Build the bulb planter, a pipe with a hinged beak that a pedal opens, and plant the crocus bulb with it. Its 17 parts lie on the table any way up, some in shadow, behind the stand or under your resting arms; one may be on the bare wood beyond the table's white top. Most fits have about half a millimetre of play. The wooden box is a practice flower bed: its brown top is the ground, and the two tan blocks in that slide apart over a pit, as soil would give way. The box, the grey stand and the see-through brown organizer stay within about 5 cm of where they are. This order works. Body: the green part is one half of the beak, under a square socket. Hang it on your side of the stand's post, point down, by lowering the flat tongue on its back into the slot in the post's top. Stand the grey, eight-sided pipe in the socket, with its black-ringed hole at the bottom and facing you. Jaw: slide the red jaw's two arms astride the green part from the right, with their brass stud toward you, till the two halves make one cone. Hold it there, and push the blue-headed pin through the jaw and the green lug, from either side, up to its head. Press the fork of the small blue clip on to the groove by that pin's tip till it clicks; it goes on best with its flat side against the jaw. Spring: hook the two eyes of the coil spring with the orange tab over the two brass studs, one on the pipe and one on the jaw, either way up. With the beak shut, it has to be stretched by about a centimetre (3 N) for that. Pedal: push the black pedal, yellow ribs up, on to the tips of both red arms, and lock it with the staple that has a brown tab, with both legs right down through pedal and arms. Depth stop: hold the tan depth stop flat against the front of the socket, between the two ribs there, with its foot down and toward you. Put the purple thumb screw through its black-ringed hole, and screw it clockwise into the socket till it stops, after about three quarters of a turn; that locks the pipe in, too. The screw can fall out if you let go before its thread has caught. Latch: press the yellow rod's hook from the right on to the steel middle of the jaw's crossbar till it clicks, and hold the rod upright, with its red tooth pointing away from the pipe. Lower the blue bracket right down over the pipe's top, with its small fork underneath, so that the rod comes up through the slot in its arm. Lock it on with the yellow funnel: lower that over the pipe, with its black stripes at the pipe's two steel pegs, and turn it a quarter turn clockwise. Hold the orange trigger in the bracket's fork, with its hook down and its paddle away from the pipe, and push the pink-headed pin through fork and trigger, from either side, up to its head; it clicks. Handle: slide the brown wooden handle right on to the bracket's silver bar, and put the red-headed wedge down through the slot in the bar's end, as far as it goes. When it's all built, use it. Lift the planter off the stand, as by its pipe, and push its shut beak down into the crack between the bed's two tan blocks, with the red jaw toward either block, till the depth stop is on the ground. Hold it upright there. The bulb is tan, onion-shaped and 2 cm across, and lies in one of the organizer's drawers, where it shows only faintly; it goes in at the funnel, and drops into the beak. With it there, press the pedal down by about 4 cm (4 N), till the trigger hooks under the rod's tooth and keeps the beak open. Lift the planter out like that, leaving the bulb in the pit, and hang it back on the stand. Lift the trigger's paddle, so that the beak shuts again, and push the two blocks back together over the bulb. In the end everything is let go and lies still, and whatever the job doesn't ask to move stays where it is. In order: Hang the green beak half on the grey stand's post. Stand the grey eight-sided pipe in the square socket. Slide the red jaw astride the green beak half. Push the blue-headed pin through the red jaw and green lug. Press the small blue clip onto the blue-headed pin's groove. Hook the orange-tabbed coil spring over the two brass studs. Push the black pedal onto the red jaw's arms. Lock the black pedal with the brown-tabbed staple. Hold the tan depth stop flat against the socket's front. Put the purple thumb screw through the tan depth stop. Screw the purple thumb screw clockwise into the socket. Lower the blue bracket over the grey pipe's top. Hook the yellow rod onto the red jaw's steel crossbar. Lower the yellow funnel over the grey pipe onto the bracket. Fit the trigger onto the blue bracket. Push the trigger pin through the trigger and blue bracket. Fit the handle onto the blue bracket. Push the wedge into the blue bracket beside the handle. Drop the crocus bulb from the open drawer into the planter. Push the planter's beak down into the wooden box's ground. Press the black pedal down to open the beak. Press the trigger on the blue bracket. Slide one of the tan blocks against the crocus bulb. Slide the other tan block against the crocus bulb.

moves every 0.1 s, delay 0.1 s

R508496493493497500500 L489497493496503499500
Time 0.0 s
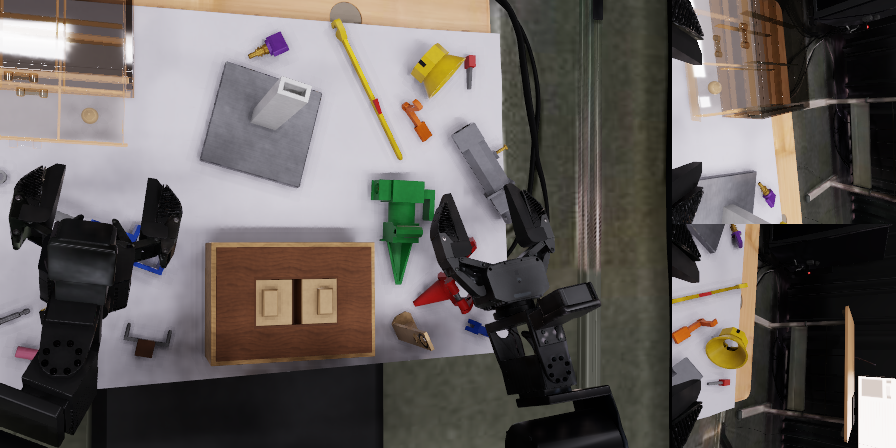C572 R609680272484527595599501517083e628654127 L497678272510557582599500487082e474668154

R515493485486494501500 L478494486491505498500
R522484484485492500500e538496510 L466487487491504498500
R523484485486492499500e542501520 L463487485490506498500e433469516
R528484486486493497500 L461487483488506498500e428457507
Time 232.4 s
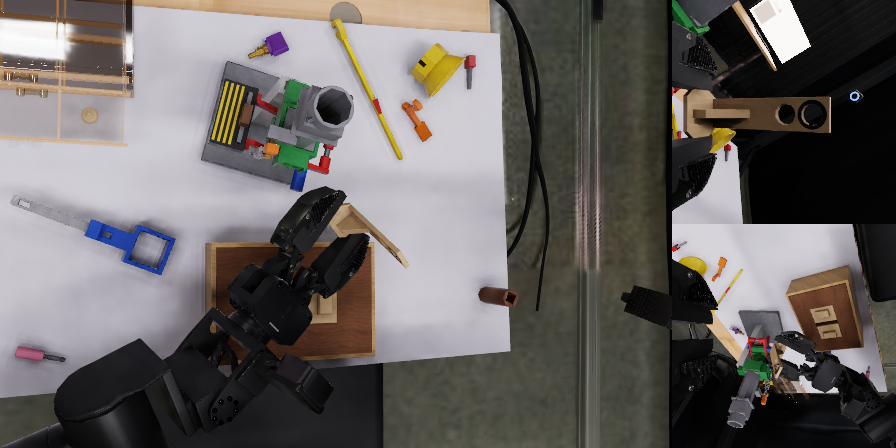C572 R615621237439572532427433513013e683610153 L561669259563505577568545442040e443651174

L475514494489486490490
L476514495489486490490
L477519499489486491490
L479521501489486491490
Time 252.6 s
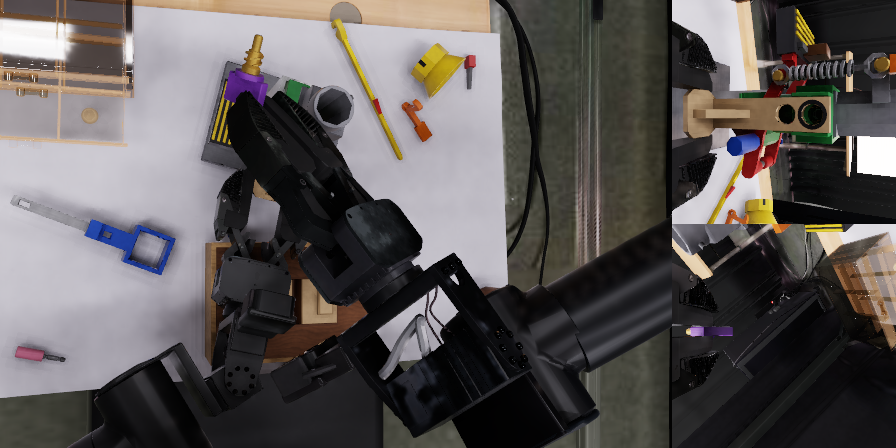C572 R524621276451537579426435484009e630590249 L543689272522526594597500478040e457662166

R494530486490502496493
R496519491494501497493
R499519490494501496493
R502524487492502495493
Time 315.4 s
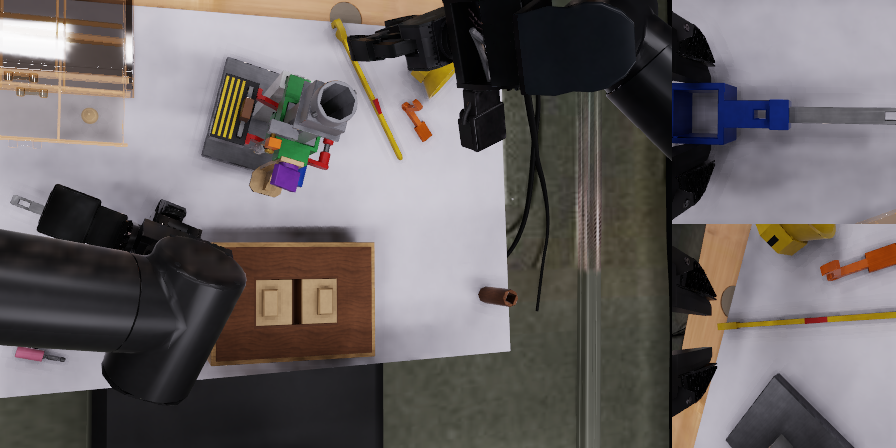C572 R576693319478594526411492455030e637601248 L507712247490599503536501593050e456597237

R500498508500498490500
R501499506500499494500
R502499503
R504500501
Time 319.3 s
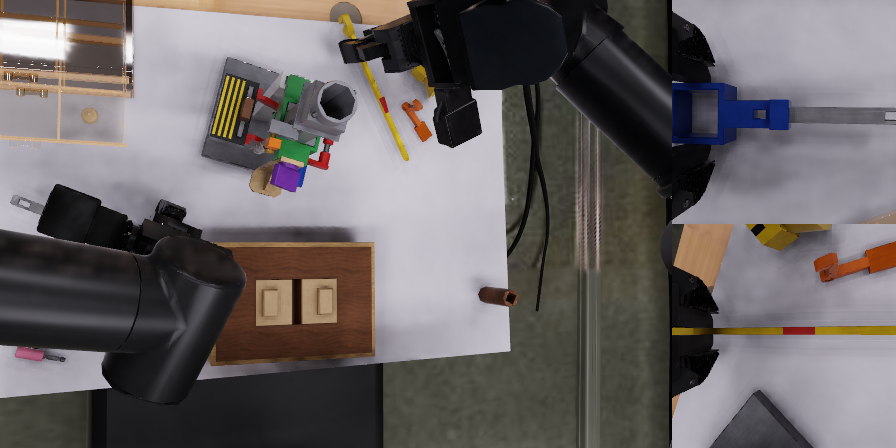C572 R578703318482596523409493458006e633605249 L507712247490599503536501593050e456597237

R510481478493512512495
R508481477492512512495
R509483475492512512495
R509483476493513512495
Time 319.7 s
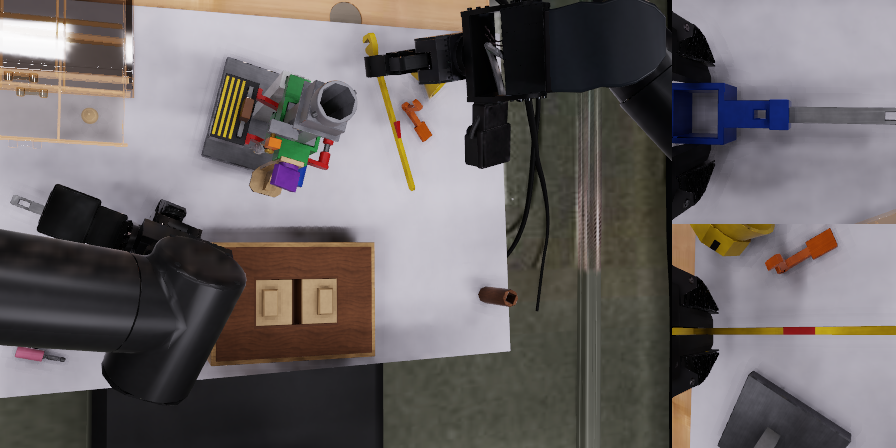C572 R583696309470594516406474477006e648605243 L507712247490599503536501593050e456597237

R509483475493513511496
R508483475492512511496e531495477
R507483475492513511496e530494476
R509483476493513510496
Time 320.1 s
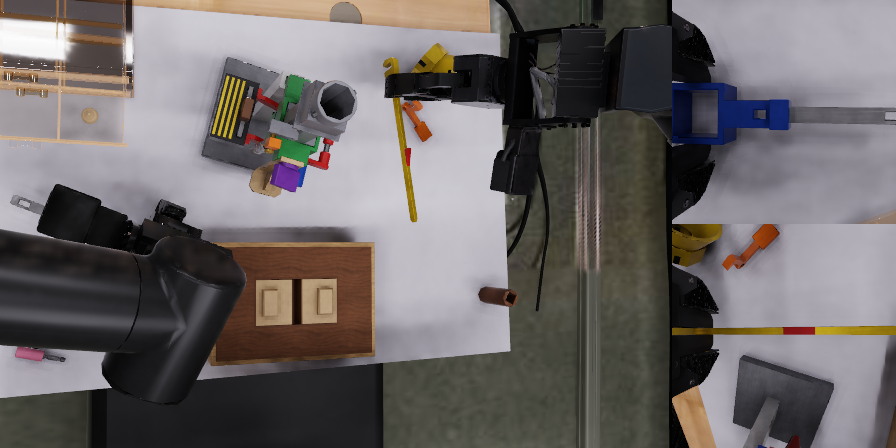C572 R587689299458590512409458500006e661604233 L507712247490599503536501593050e456597237

R508483475493513510496
R507483475492513511495
R506484475492513511495
R506484476493514510495
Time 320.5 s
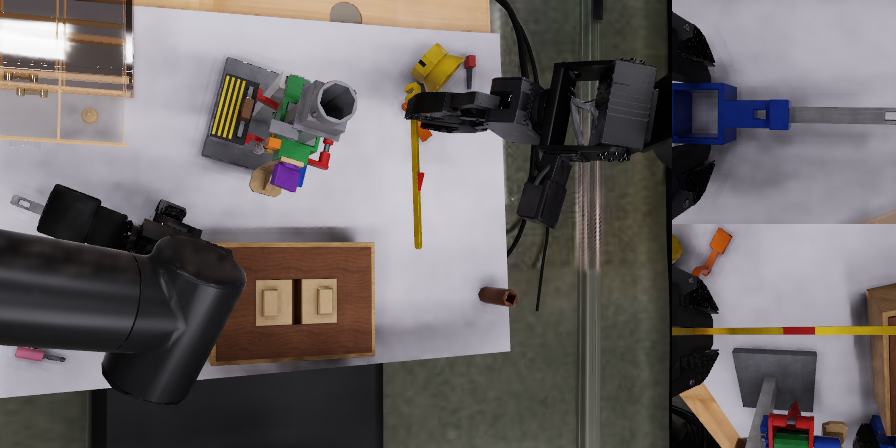C572 R591683290447584512419446523006e672604221 L507712247490599503536501593050e456597237

R505484476492513510495
R504485476492513511495
R504486477492513511495
R503487477492513511495
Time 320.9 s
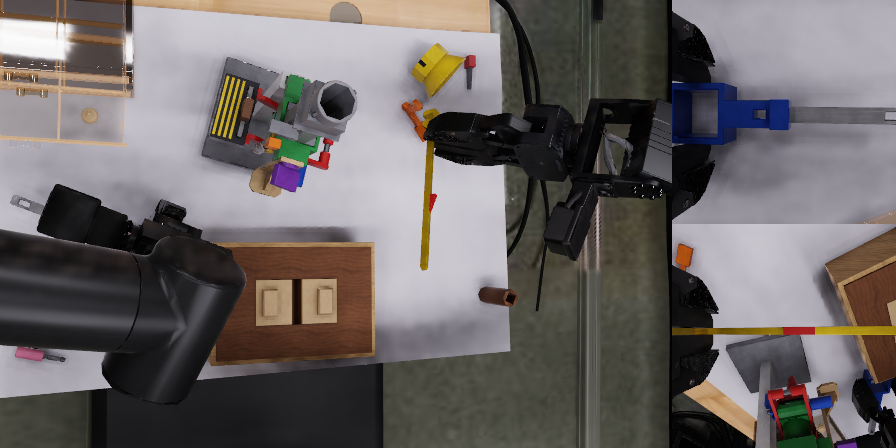C572 R593677281438577514434439545006e680604208 L507712247490599503536501593050e456597237

R501488478492513510495
R501489479491513510495
R499489480491512511495
R498491483491512511495
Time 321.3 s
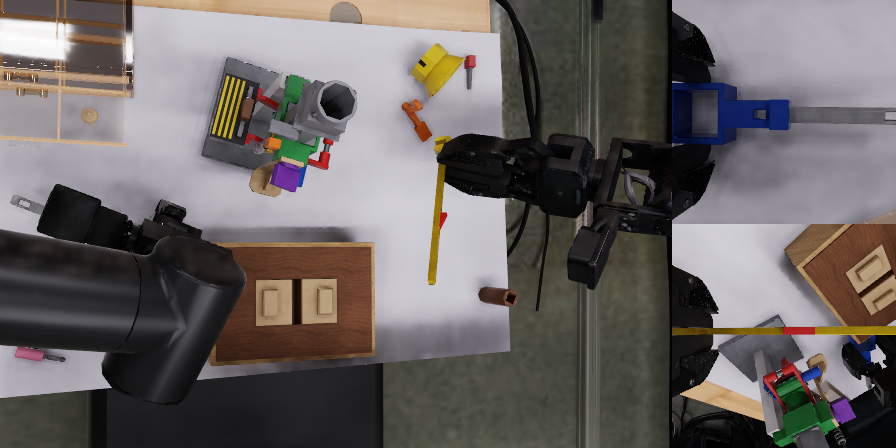C572 R594673273430569518454438563006e685603196 L507712247490599503536501593050e456597237

R497492484491512511495
R496493486490511512495
R494495488490511512495
R492497491489511512495
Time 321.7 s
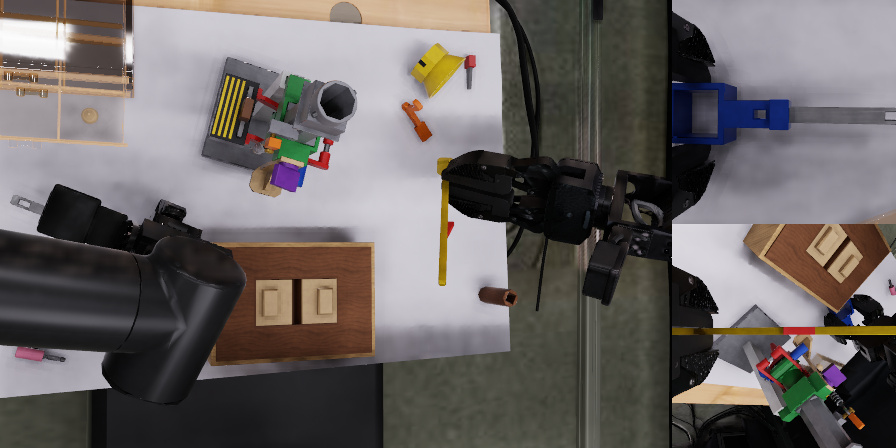C572 R593670269423560521477442578006e687603189 L507712247490599503536501593050e456597237

R490498492489510512495
R489499496489509512495
R487500498488508512495
R484502502488507512495
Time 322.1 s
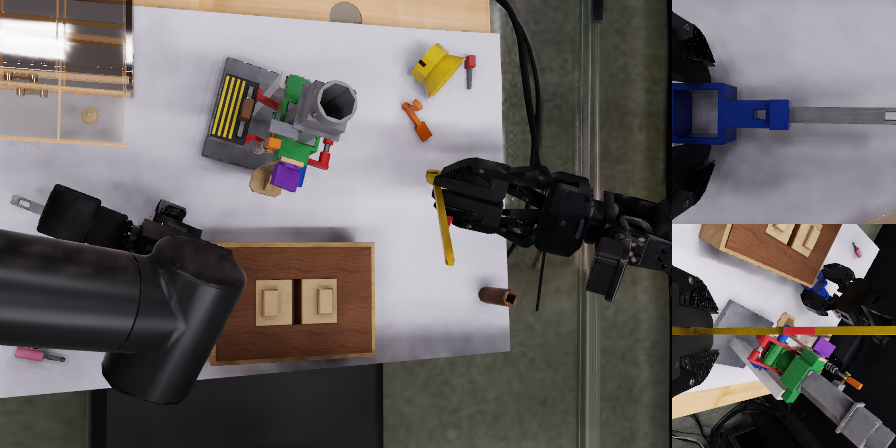C572 R588669267416549523497454589006e687604188 L507712247490599503536501593050e456597237

R484503505488507512495
R482504507487507513495
R480504508487506513495
R478505510487505512495
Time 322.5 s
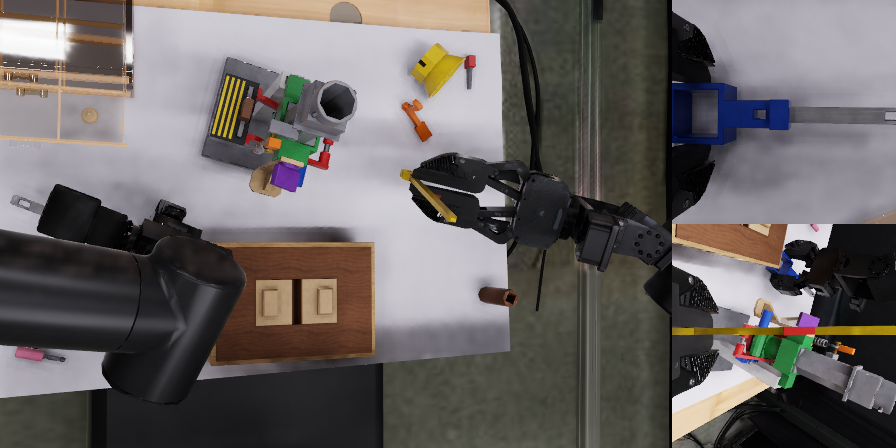C572 R581670269411538524514472595006e685607195 L507712247490599503536501593050e456597237

R477504513486505512495
R478504513488504511495
R482503511491503508495
R486503509492503507495
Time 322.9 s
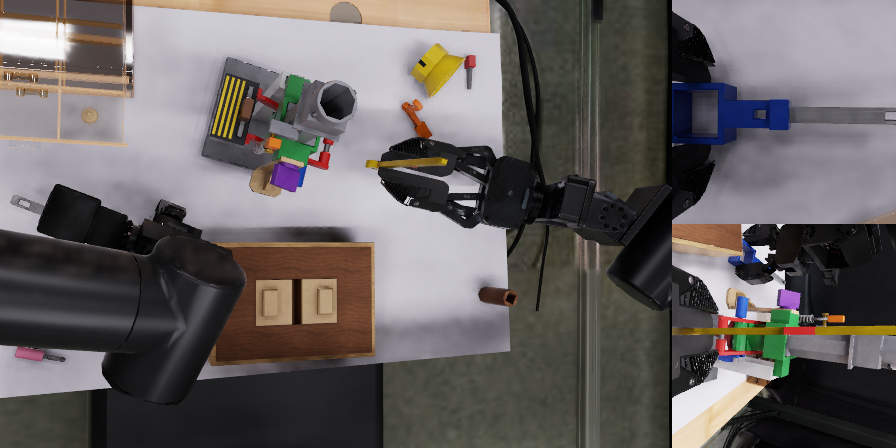C572 R572672274407528524522492597006e681611204 L507712247490599503536501593050e456597237

R490501507495502505495e494501515
R492500505497501503495e495499512
R493498505
R492497505
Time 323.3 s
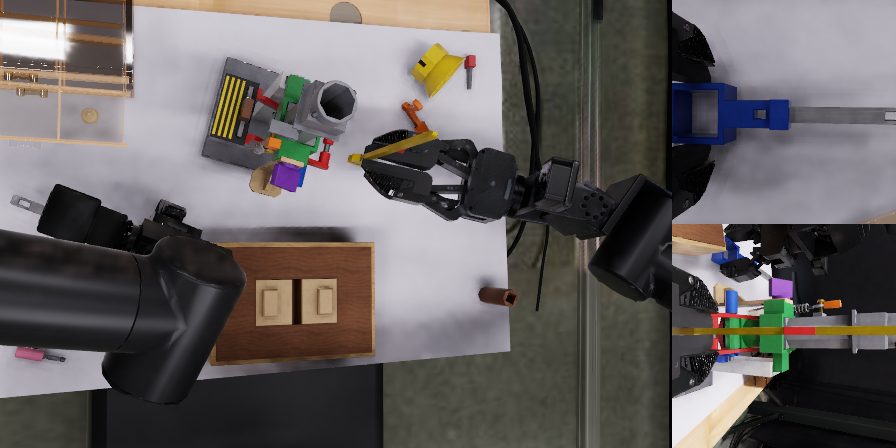C572 R568673276406525524524499597006e679612209 L507712247490599503536501593050e456597237

R493498504
R493497504499500501495
R493496505
R494496504
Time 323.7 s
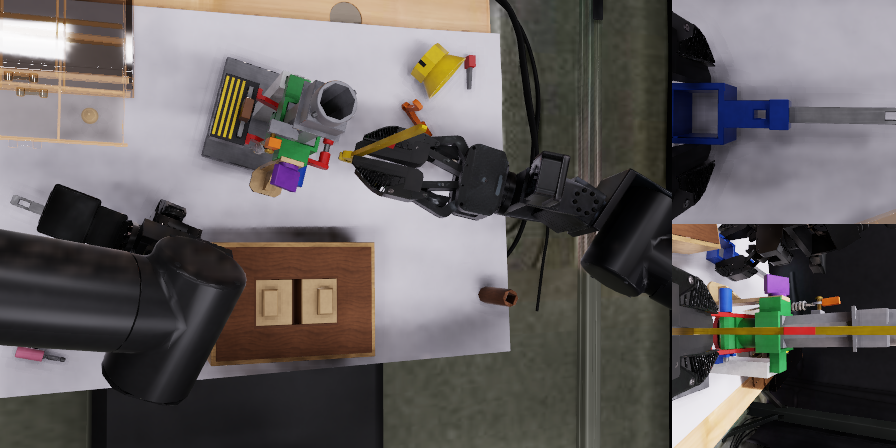C572 R565673277406525523524500597006e678612211 L507712247490599503536501593050e456597237

R497496504
R499497503
R500497503
R500497502
R500496502
R499496502
R499496502
R499496502
R499496502
R499496502
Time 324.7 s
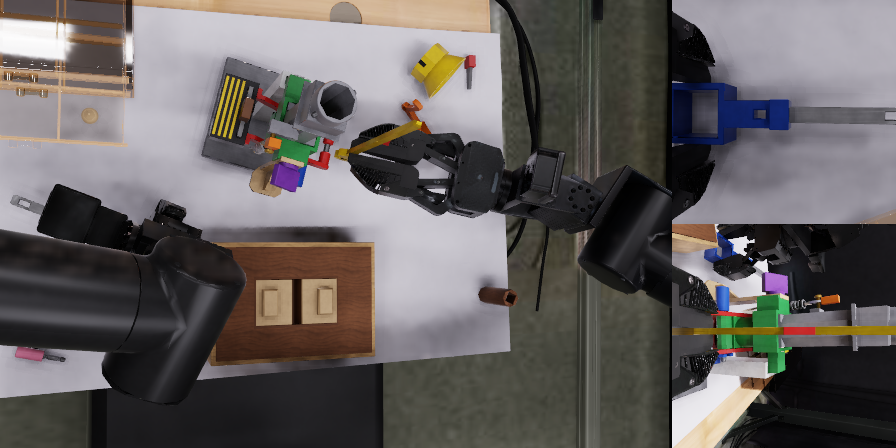C572 R565673277406525523524500597006e677612212 L507712247490599503536501593050e456597237

R500497501
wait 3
R497500501
R494502501500499501495
R495502501
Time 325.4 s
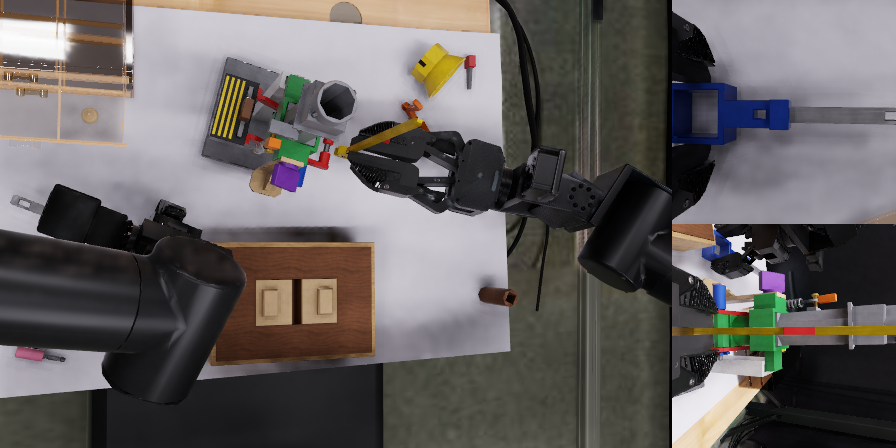C572 R563672278406524523524500597006e677613213 L507712247490599503536501593050e456597237

R499503501
hold
hold
hold
